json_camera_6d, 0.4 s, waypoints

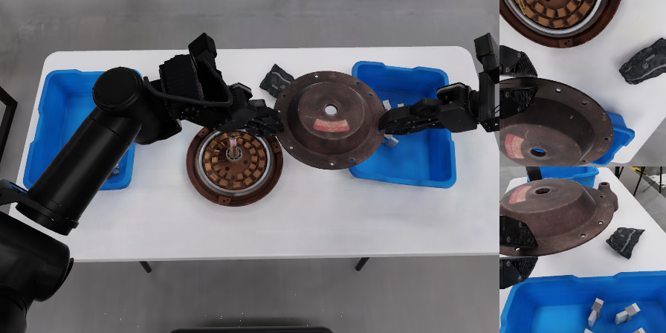R 277 -84 756, -67 13 73, 71 40 58, 10. L 50 -80 765, 61 16 77, 76 -40 -51, 11. Camera 864, 0 -38 -93
{"right": {"position": [0.277, -0.084, 0.756], "rotation": [0.214, -0.907, 0.362, 0.714, 0.398, 0.576], "gripper": 0.010}, "left": {"position": [0.050, -0.080, 0.765], "rotation": [-0.225, -0.902, 0.367, 0.759, -0.399, -0.514], "gripper": 0.011}}

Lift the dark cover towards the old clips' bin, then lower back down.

{"right": {"position": [0.257, -0.085, 0.748], "rotation": [0.187, -0.909, 0.372, 0.684, 0.392, 0.615], "gripper": 0.000}, "left": {"position": [0.068, -0.083, 0.750], "rotation": [-0.202, -0.907, 0.370, 0.727, -0.392, -0.563], "gripper": 0.000}}
